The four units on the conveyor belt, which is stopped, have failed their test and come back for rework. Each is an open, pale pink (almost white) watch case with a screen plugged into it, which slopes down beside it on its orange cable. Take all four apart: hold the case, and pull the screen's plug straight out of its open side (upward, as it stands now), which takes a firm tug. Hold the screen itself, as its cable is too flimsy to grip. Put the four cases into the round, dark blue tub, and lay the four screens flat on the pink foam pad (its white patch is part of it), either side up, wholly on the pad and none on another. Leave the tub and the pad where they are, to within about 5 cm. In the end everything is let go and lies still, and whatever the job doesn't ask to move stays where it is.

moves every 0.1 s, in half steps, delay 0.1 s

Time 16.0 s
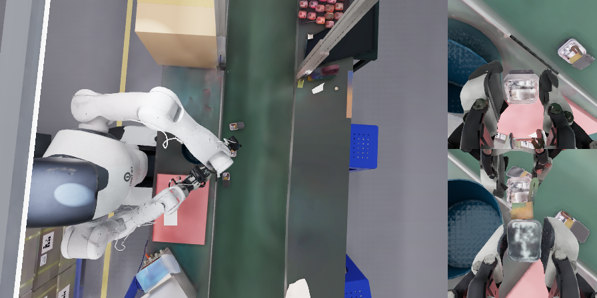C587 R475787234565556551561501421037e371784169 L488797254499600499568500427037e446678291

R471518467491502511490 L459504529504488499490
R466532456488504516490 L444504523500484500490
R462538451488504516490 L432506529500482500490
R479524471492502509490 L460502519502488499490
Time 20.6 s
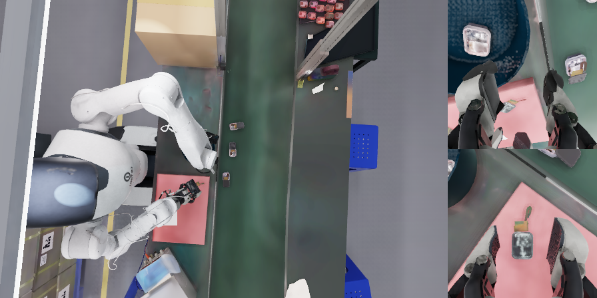C587 R464799216557572539555501416055e367779149 L482799248505600497596494472047e448685302

R514472506507498488500 L551524455500480500511e526596503
R512476505507498489500 L542530452497478505507
R512478505505500490500 L538536453498478507500
R510482505506500492500 L533538459500482506500
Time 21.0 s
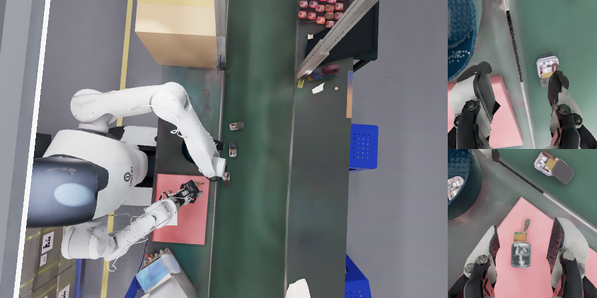C587 R467794217562566542556500417055e367779148 L492804240505600499599495487057e452700299

R508484506504498493500 L525536465498484507500
R507486502503498495500 L521530473500486506500e500566471
R504490501 L512520484499492504500
R506490500503500495500 L505516484499494502500
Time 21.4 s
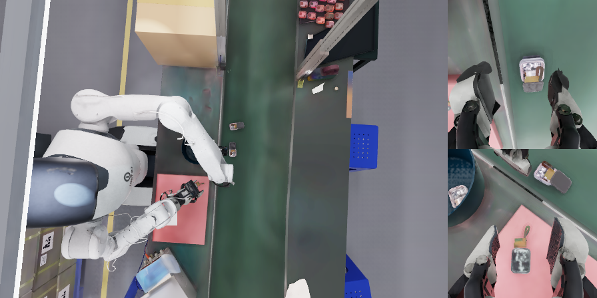C587 R468792218564563544556501417055e366779148 L497809235502600499600498495057e452712293

R507490502 L510514486501494502500
R504494501 L509516487501494504500e493546483
R502494501501500498500 L508514491501494502500e493550492
R502492501 L500514485495494506500
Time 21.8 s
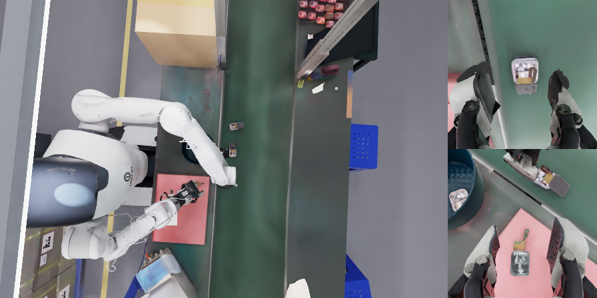C587 R469791218565561545556501417055e366779148 L500812233501600500600499500057e451718289

R502494501 L502510487
R504492501501500498500 L506510492501496502500
R505492503 L504510493e490534488
R505492503501500498500 L502510493501496502500e489538493
